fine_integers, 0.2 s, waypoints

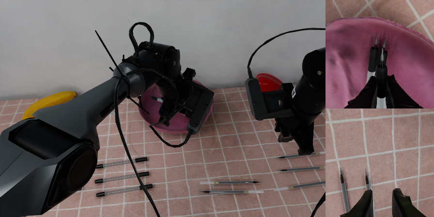R 388 -200 95, 24 1 -97, 97 1 24, 17. L 501 -2 68, 33 -23 -92, -77 50 -40, 9. Camera 22 23 557, 70 4 -71, -1 -100 -7
38768,-20030,9520,20875,21029,2650,1720,50054,-213,6790,-13840,25542,-5403,866

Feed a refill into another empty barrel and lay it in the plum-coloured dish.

38399,-21474,7886,21035,22081,1119,1742,50031,-73,5646,-12624,26725,-4848,482
